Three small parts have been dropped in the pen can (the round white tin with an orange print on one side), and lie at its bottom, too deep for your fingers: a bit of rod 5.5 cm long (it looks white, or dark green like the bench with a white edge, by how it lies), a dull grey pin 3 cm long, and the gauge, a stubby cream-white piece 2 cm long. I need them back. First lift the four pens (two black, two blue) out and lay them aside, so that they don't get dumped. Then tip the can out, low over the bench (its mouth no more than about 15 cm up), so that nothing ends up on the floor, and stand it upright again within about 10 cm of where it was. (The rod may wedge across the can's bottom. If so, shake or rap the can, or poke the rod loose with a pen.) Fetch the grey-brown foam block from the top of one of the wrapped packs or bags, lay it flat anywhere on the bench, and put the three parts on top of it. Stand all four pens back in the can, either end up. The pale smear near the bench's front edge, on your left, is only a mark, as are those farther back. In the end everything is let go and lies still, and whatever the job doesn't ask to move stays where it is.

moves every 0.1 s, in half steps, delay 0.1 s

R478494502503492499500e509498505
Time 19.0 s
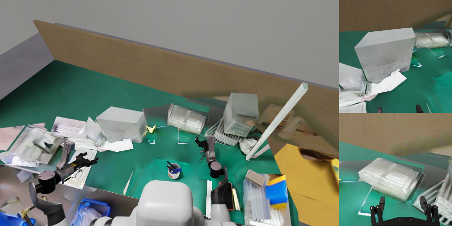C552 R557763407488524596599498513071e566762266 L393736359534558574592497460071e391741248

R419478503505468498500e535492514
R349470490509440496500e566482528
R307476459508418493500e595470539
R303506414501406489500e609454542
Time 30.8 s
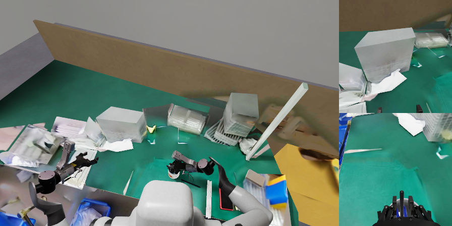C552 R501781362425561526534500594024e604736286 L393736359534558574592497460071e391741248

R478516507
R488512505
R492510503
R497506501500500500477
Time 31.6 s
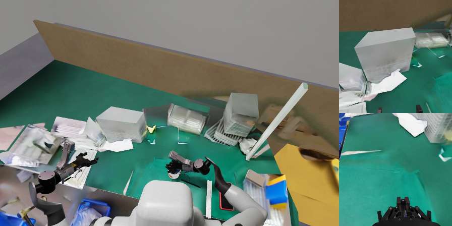C552 R497784364425561527534500594008e601738288 L393736359534558574592497460071e391741248

R499504497500500500494
R496486500
R492468503
R479424509
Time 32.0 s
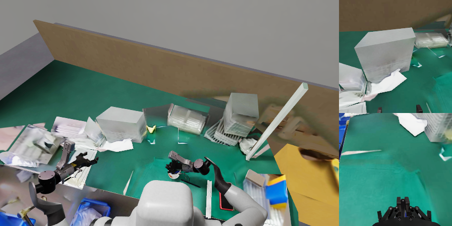C552 R497782363425561526534501594008e601738289 L393736359534558574592497460071e391741248

R470394514
R469396515
R475416514
R487456507
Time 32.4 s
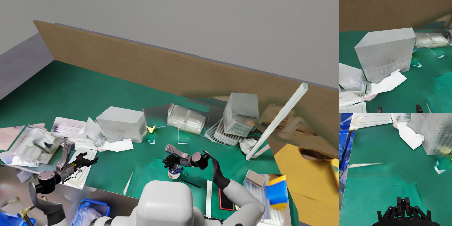C552 R492766365425561526534501594008e599737294 L393736359534558574592497460071e391741248

R495480504
R501500503
R499500502
R506500497499498493494
R512500490499496488494
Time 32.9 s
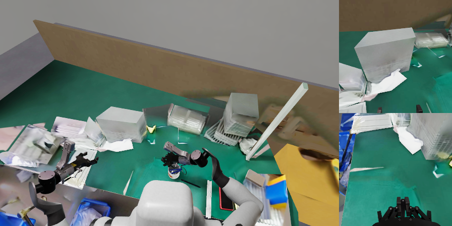C552 R491762365426561526534501594008e598736296 L393736359534558574592497460071e391741248

R526500477496492478494
R537502468494490469494
R547508466493494467494
R554520463492498469494
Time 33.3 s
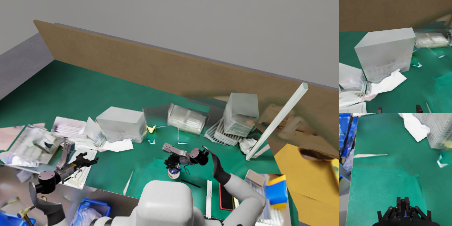C552 R497762360436574520529500596008e600730300 L393736359534558574592497460071e391741248

R541520470494500477494
R539526473494502481494e523470499
R545538470493504483494e525472491
R557546469493506478494
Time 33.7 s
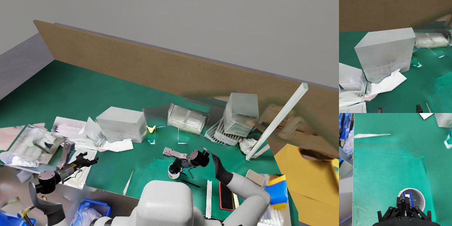C552 R505767354448584515530501595008e604725301 L393736359534558574592497460071e391741248

R537532477494504486494
R526538480497504489494
R534552479498504487494
R538566470494504486494
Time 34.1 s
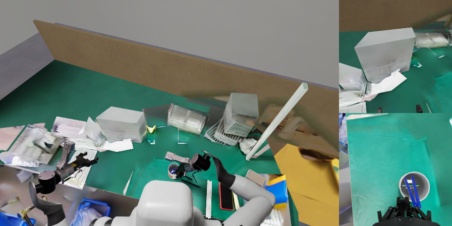C552 R513774349457589514533501594008e607722299 L393736359534558574592497460071e391741248

R526546480494504490494
R521548482496502491494
R525560486498502490494
R526568480498504490494
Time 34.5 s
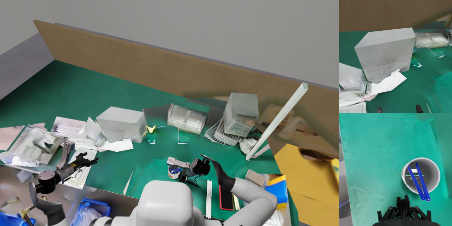C552 R518784346464592513535501594008e609722297 L393736359534558574592497460071e391741248

R521554482497502492494e506494497
R514546487e505488503
R514538499500502496494
R513536498
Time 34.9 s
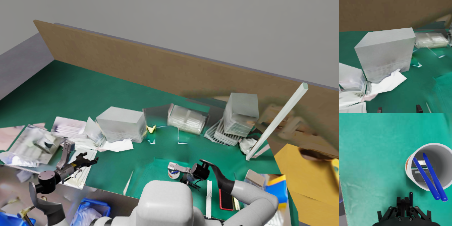C552 R521794343468594512536500593008e609722295 L393736359534558574592497460071e391741248

R506532494
R506526494499500497494e500492509
R502522496e498490512
R503516504
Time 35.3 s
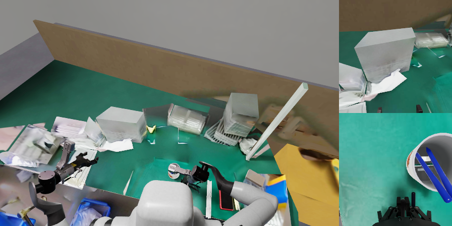C552 R522800342469594512537500593008e609722296 L393736359534558574592497460071e391741248

R499516502
R497518501
R498518499
R501514498498500499514e498494508
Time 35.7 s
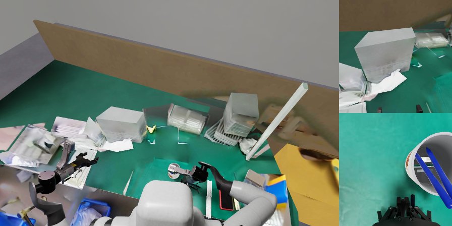C552 R521802343469594512537500593008e608722297 L393736359534558574592497460071e391741248

R502508496498500499512e500492509
R504502502501500498509
hold
hold
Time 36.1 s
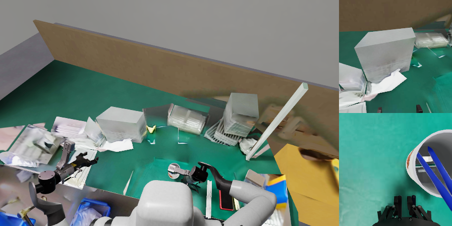C552 R522803343470595512537500593019e608721298 L393736359534558574592497460071e391741248

hold
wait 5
R501466503499498502500
R503430506
R510398528499496511500
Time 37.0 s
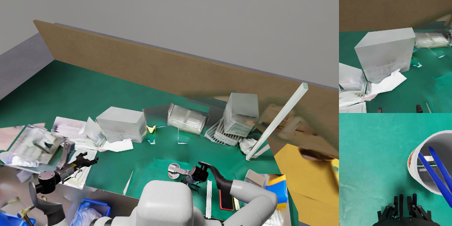C552 R522800342469595510536502593019e609719298 L393736359534558574592497460071e391741248

R514386541498494517500
R520402551505492512515
R516424551511490506515e513442509
R507460538516486499511e504460514
